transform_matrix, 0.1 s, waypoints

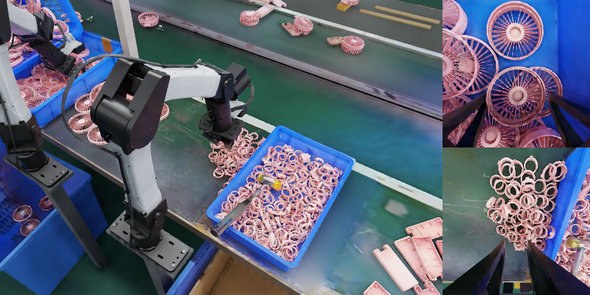R 312 -224 84, 16 -1 -99, 8 -100 2, 36. L 334 434 33, 40 0 -92, 4 -100 2, 97. Camera -215 -559 775, 55 36 -75, 55 -84 0
right matrix: 0.983 0.083 0.164 0.312 0.085 -0.996 -0.005 -0.224 0.163 0.019 -0.986 0.084; gripper: 0.036
left matrix: 0.916 0.044 0.399 0.334 0.049 -0.999 -0.001 0.434 0.398 0.020 -0.917 0.033; gripper: 0.097

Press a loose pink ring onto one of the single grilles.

right matrix: 0.919 0.353 0.175 0.328 0.364 -0.931 -0.033 -0.226 0.152 0.094 -0.984 0.092; gripper: 0.035
left matrix: 0.913 0.050 0.404 0.334 0.051 -0.999 0.009 0.434 0.404 0.012 -0.915 0.063; gripper: 0.098
